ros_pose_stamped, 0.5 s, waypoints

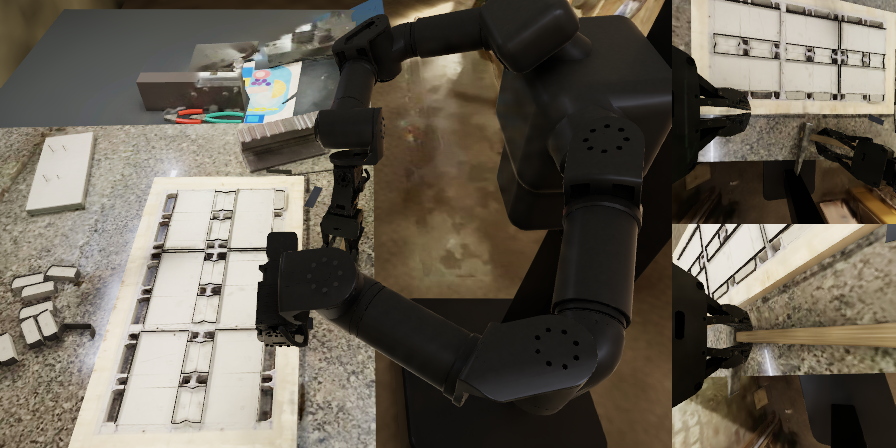R 376 86 27, 9 35 -93, -97 25 0, 24. L 461 299 122, 1 -26 -97, -100 -2 -1, 5. Camera 377 726 931, 0 -66 -75, -100 0 0
right_pose: {position: {x: 0.3761, y: 0.0864, z: 0.0267}, orientation: {x: -0.603, y: 0.776, z: 0.114, w: 0.146}}
right_gripper: {position: 0.0241}
left_pose: {position: {x: 0.4610, y: 0.2986, z: 0.1218}, orientation: {x: 0.708, y: -0.694, z: 0.096, w: 0.090}}
left_gripper: {position: 0.0048}

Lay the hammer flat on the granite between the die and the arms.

right_pose: {position: {x: 0.3788, y: 0.0892, z: 0.0187}, orientation: {x: -0.604, y: 0.775, z: 0.114, w: 0.148}}
right_gripper: {position: 0.0000}
left_pose: {position: {x: 0.4610, y: 0.2987, z: 0.1218}, orientation: {x: 0.708, y: -0.694, z: 0.096, w: 0.090}}
